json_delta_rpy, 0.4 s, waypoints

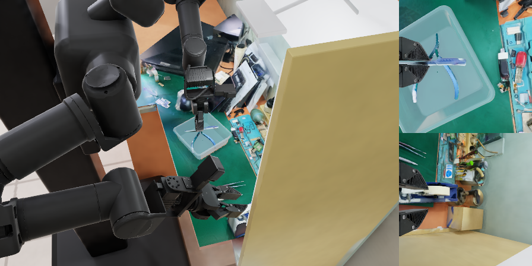R 257 -342 209, 79 10 -60, 12 -99 0, 33. L 252 78 56, -1 0 -100, -9 -100 0, 8. Camera 52 -737 988, 16 64 -75, 97 -25 -1

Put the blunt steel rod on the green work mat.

{"right": {"position": {"x": -0.1, "y": 0.1, "z": -0.1}}, "left": {"position": {"x": 1.9, "y": -2.0, "z": 27.8}, "rotation": {"roll": -0.4, "pitch": -0.4, "yaw": -0.2}, "grip": 0.00}}
